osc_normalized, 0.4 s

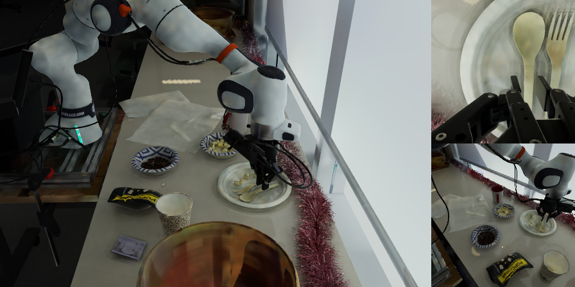R 624 -389 42, 0 0 -100, -50 87 0, 24. Camera 463 -1282 738, 2 85 -53, 100 -3 0

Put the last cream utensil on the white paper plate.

[-0.169, 0.094, 0.515, 0.000, 0.000, 0.000, 0.46]
